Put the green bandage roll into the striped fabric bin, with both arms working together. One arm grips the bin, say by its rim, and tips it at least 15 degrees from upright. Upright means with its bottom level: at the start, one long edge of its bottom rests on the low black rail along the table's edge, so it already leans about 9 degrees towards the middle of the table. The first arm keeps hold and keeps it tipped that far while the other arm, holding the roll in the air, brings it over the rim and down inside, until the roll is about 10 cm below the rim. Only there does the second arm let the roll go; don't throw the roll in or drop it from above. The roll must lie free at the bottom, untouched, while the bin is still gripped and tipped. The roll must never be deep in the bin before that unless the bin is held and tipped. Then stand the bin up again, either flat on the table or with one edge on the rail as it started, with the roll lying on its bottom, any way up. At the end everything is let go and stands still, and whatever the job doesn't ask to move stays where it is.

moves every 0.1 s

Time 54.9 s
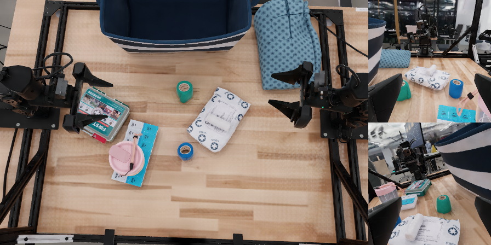C575 R554705329402502519519525595080 L450704318600500493493498400080

R498497499501499498460 L503502501499498502500
R496494499502499495460 L507504503498497504500
R494490499504498493473 L510505504498495506500
R493488500505497492493 L511505505497494507500
R492488501505497492500 L512505505497494507500
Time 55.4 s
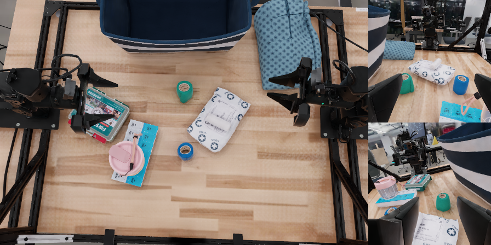C575 R551702328402512516518519597041 L454706319600509500500495400080

R492488501504497492500 L513505506497494507500
R492489502504497492500 L513505505497495507500
R493489504504497492500 L512505505497494507500
R493489504505497492500 L512505504497494507500
R492489505505498492500 L513505504497494507500
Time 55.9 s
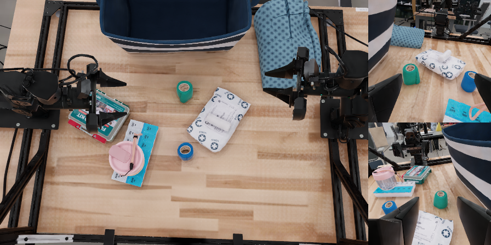C575 R548697330404525513516510598041 L461709321597522509511492401080

R492490505505497492500 L513505505497494507500
R492491506504497491500 L513505505498494507500
R492491506504497491500 L513506505498494508500
R492491507504497492500 L513505505497494507500
R493491508505497492500 L513505504497494507500
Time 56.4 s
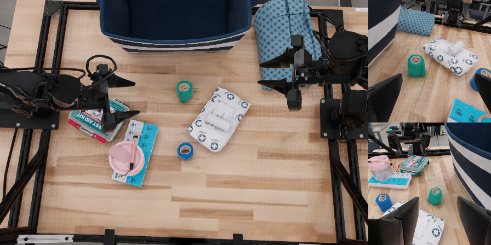C575 R544693334408538511512501599041 L467713324591537517522490403080

R492492507505497492500 L512505504497494507500
R493493508505497491500 L512505504497494507500
R493492508504497492500 L513506504497494507500
R493492509504497492500 L513505505497494507500
R492492509504497492500 L513505505497494507500
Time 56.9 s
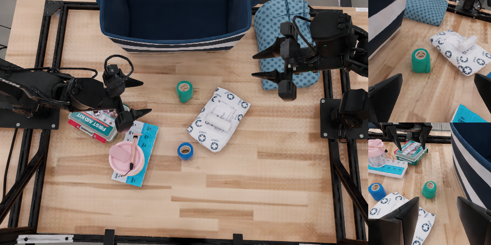C575 R540691338415553509506493600041 L473716326584549524533490406080

R492493509504498491500 L513505505497495507500
R493492509505497492500 L512506504498495507500
R493493510505497492500 L512506504498494508500
R493493510505497492500 L512506504497494508500
R493494510504497491500 L512506505497494507500
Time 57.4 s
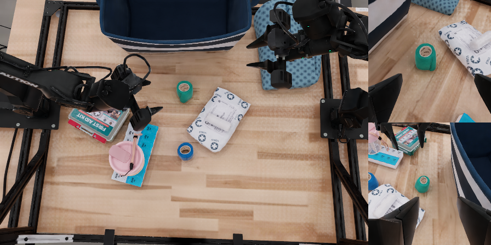C575 R536688343424564509499485599041 L479720328574561530544492411080

R493494510504498491500 L512507505497494507500
R493495510505498492500 L512508505497494507500
R493494510505497492500 L512507504497494507500
R493495511504497492500 L511507504497495507500
R493496510504497492500 L510506504498495506500
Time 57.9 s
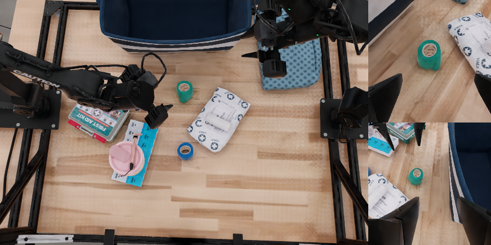C575 R533685348433574510491479597041 L484723330562570534554494416080

R495497507503499495500 L507505504499496504500
R496497506503499495500 L506505502498497504500
R496497507503498495500 L507505503498496505500
R495497507503498495500 L507505503498496505500
R495498507503498495500 L506505503498497504500
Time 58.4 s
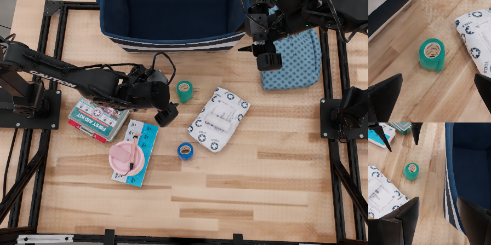C575 R531684351440579512486476596041 L488726332554576536560496420080

R496498506502499495500 L505505503499497503500
R497499506502499496500 L505505503499497503500
R497498505502499497500 L505504502499497503500
R497499503 L503503501499498502500
R498499503502499498500 L503503501499499502500
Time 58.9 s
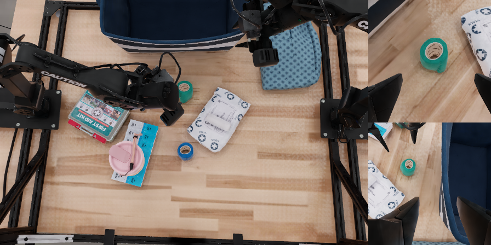C575 R529684354444582513483474595041 L489728333548579537563498422080

R497500504501499497500 L503503501499499502500
R497499504502499497500 L503503502499498502500
R497499504502499497500 L503504502499498503500
R498499504502499497500 L503504501499498503500
R498500504501499497500 L503503501499498502500
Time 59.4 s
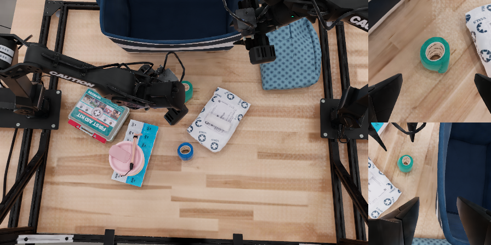C575 R528684355449585514480473594041 L490730334543582538565500424080

R497501504501499497500 L503503502499498502500
R497501503502499497500 L503504502499498502500
R498501503502499497500 L503504502499498503500
R498502503502499497500 L503504502499498503500
R498501502 L502503501
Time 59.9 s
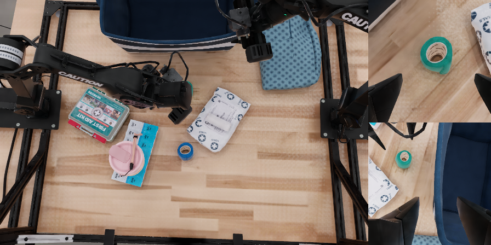C575 R527685357453587515477472593041 L492732335538584538568502426080

hold
hold
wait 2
R498503501 L504501502
R497507502 L507504505
R496510503 L508507507
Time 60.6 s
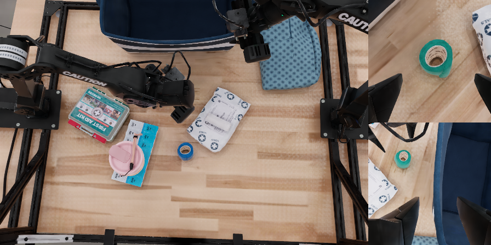C575 R526687357453587515477471593041 L493734336538584538568502427080

R495510503 L508509508
R494509503 L508510508
R494510503 L507510507
R494511502 L506511506
R494511502 L506511506
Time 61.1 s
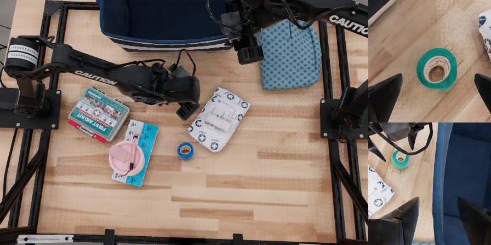C575 R523692359453587515477471593041 L497739339538584538568502427080

R494510502 L506512506
R494510502 L505513506
R494510502 L506512505
R494510502 L506512506
R495509502 L505509505
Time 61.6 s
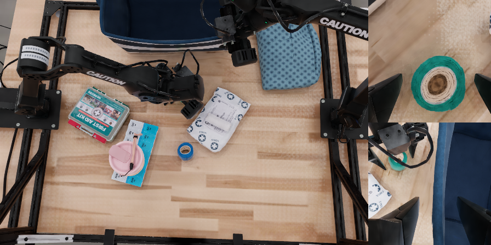C575 R520697360453587515477471593041 L500745342538584538568502427080

R496507502 L503507503
R498503501500501500460 L502503502500500500460
R499501500500501500460 L501501500500500500460
R500500500500500500474 L500500500500500500460
R500500500500500500488 L500501500500500500460
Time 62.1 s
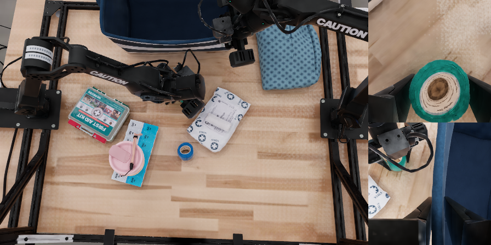C575 R519698360453587515477471593012 L500746343538584538568502427050

R500500500500500500489 L500501500500500500460
R500500500500500501489 L500500500500500500460
L499497498
L499495496
L498491493
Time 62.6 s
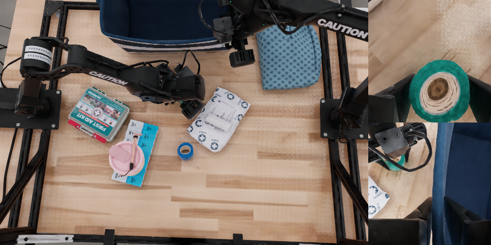C575 R519698360452587516478471593012 L500745342538585538568502427050

L499489491
L498489490
L498490490
L498490489
L498491489
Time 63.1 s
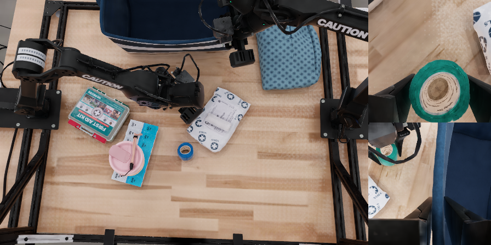C575 R519698360452587516478471593011 L499740336538585538568502427050

R501502496502500500490 L499491488
R501503491504500500490 L498492488
R500504489506500500490 L498493487
R500504489506500500490 L498494488
R501503493504500500490 L499496493
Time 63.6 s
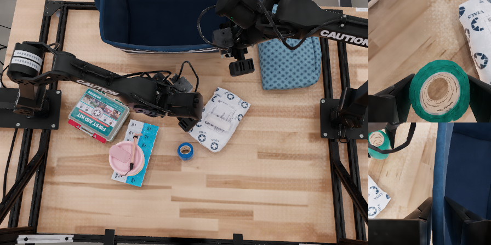C575 R519699356452585522478464590011 L498737330538585538568502427050

R501503494504500500490 L499496493
R501504493504500500490 L499495493
R500504492504500500490 L498495492
R500504492504500500490 L498496492
R501504493504500500490 L499497493
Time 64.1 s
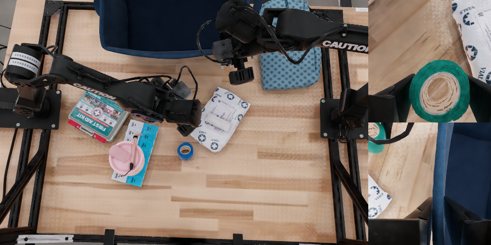C575 R520701352452583528478458588011 L497736327538584538568502427050

R501504493504500500490 L499497494
R501503495503500500490 L499497494
R500502497 L499498496
R500502497501500500490 L500498497
R501502496502500500490 L500498496
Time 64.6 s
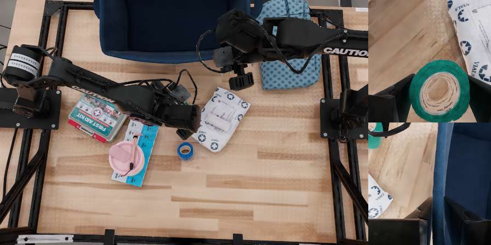C575 R520702350452582531477454586011 L497735324538584538568502427050

R501503496502500499490 L499497496
R500502496503500500490 L499498496
R500502497 L499498495
R500503496502500500490 L499498496
R501503497502500500490 L500497496
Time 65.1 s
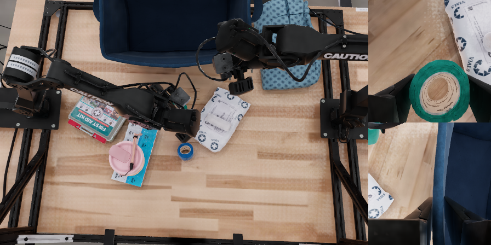C575 R520703348451580534477451584011 L496734322538584538568502427050

R501503496502500500490 L500498496
R500502496502500500490 L499498496
R500503496503500500490 L499499496
R501503496 L499499496
R501503497 L500498498
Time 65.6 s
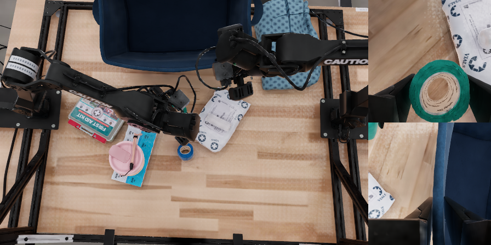C575 R520704346451579538477447582011 L496733320538584538568502427049

hold
hold
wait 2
L499492499
L499485498
L496470493
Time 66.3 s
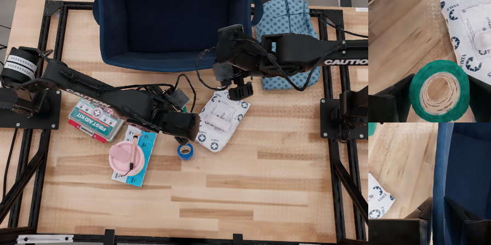C575 R520705346451579538477447582011 L496729319538584538568503427049

L493458488
L490449489
L489447493501500500490
L491447504
L492448512502500500490
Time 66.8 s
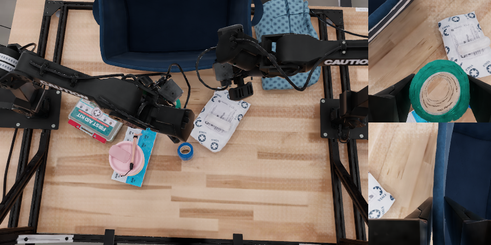C575 R520705346451579538477447582011 L492704317538584539568503427049

L494452524
L496455530
L498462539501500501490
L498468543
L499480542
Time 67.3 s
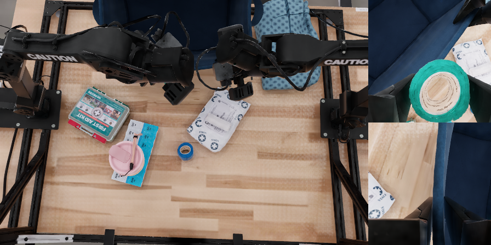C575 R520705346451579538477447582011 L491684335538583541569505427049

L500488537
L501491534
L502496535
L501502536
L501504536
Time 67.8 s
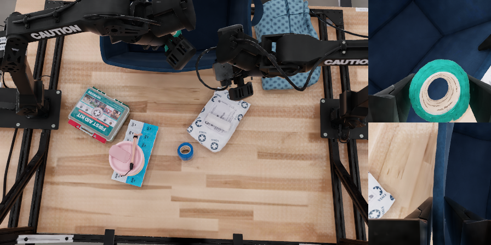C575 R520705346451579538477447582011 L492681354537584540569504427049

L501508535
L501513534
L501516533
L500518531
L500522529
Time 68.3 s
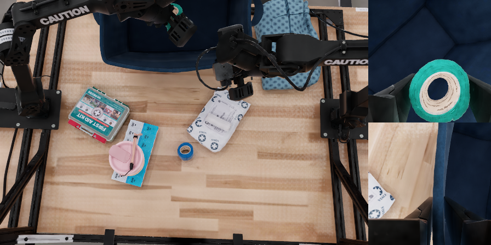C575 R520705346451579538477447582011 L493689370537584540569504427049

L500524528
L500526525
L500526522
L500524518
L500518514
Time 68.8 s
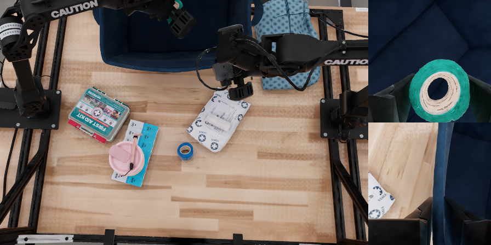C575 R520705346451579538477447582011 L493700382538584540569504427049

L499516510
L499513508
L500511506
L500509505
L500508503
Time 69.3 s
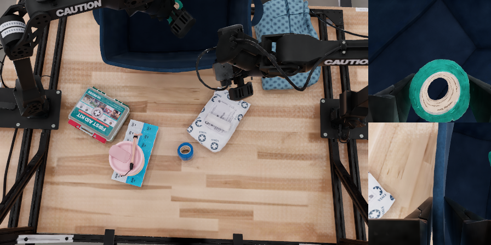C575 R520705346451579538477447582011 L493706385538584539569503427049

L499506503
L500505502
L500505503
L500506502
L500505502
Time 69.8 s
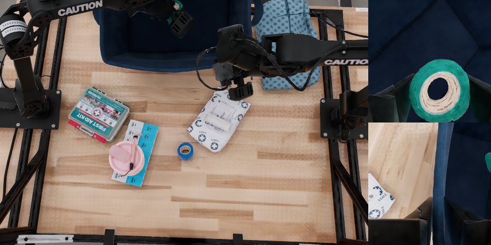C575 R520705346451579538477447582011 L492708386538584539569503427049

L500503501
L500502501
hold
hold
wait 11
L500500500500500500523
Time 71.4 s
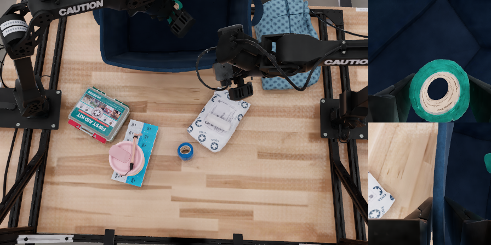C575 R520705346451579538477447582011 L492709387538584539568503427050

L500501500501500500523
L500500500500500500520
hold
hold
hold
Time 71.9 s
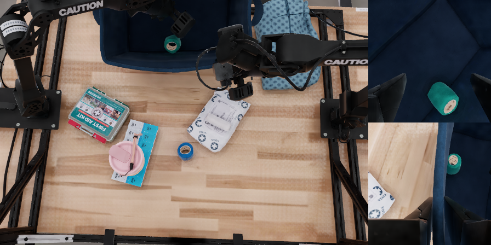C575 R520705346451579538477447582011 L493709387538584539568503427071

hold
L499494497
L498488494
L495474486
L492462480
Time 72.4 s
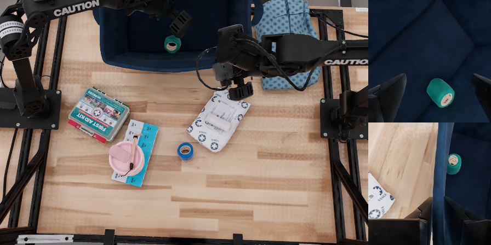C575 R520705346451579538477447582011 L491702383538584539568504427071

L489457475504500494500
L487457473508500488500
L485459472510500485500
L483460472509500485500
L482461474509499485500
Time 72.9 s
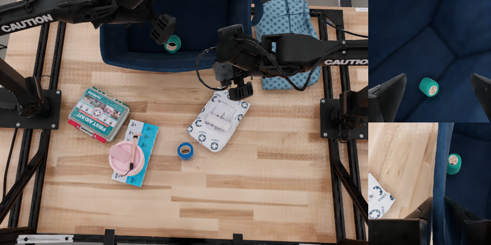C575 R520705346451579538477447582011 L484681369554568549568499426071

L482461477509499486500
L487470486507500490500
L492478493504500493500
L496490499502500497500
L498498500
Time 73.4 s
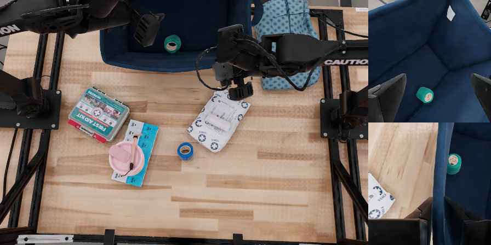C575 R520705346451579538477447582011 L480669364563556554568495427071

L500500500
hold
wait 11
R500497504498500499490
R499494509496500499490
R498492511494500500490
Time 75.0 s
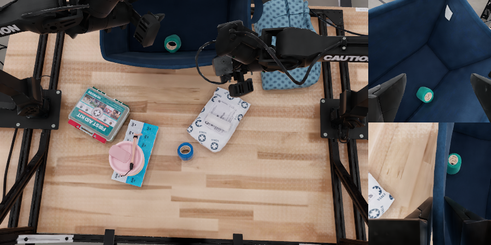C575 R520703348452581534477451584011 L480669365563556554568495426071

R499493511494500500490
R499493512494500500490
R499493512493500500490
R499493512493500500490
R499494512494500500490
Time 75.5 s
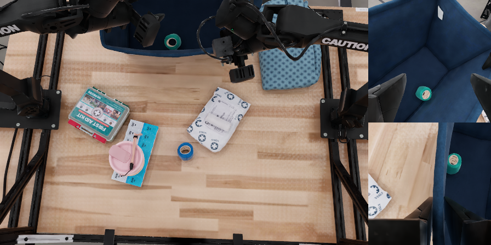C575 R520700354452584525477461589011 L480669365563556554568495426071

R499494512494500500490
R499494513494500500490
R499495513494500500490
R499495512494500500490
R499497507496500500530
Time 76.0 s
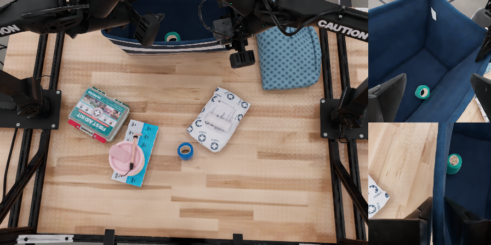C575 R520698360453587516477471593014 L480669365563556554568495426071

R499499502499500500530
R499500500500501500523
R499497501501501501505
R499497501
R499497501
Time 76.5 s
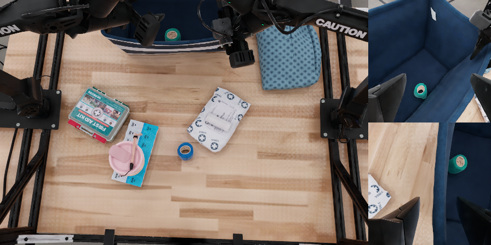C575 R520699360454587515477472593039 L480669365563556554568495426071

R499497501
R502492500
R504487499
R505483499
R505482499
R504483499
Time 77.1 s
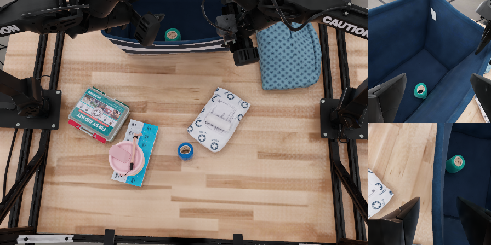C575 R521694359454587515477472593039 L480669365563556554568495426071

R503483499
R502483500
R502482500
R502484501
R501483501
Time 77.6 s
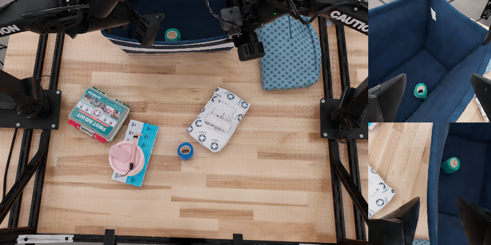C575 R523686359453587515477472593039 L480669365563556554568495426071

R500484501
R500484500
R500489500
R499494501
R499498501
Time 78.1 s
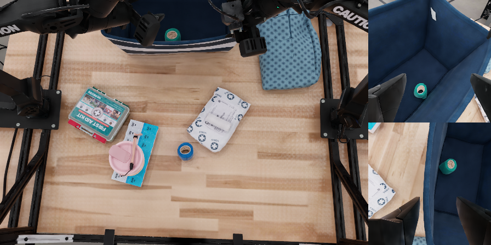C575 R523682359453587515477472593039 L480669365563556554568495426071

R499498500
R500498500
R500497501
R500497501
R500497500
R499497500
R500497500
R499497501
R499497501
R499497501
R500497501
R500498501
R500498500
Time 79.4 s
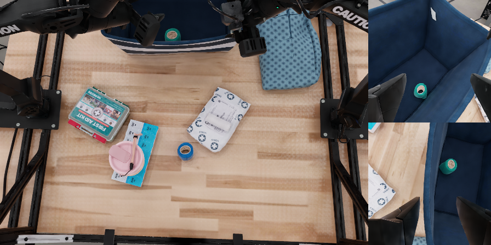C575 R523682359454587515477472593040 L480669365563556554568495426071

R500497500
R500497501
R499497501
R499497501
R500496500
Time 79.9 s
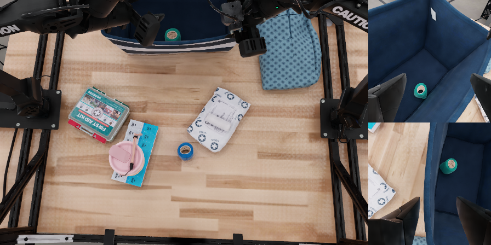C575 R523682359454587515477472593040 L480669365563556554568495426071

R500496501
R500497501
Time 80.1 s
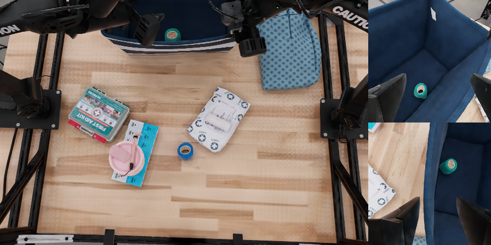C575 R523682359454587515477472593040 L480669365563556554568495426071

done
